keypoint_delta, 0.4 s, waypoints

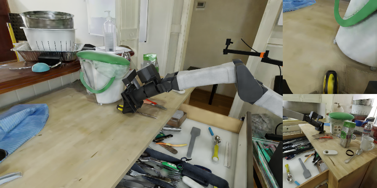R -51 394 633, -79 54 30, 30 -9 95, 45. Camera 412, 2 44 90, 100 -4 0

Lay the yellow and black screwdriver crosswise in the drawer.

R500500500513495543486504458
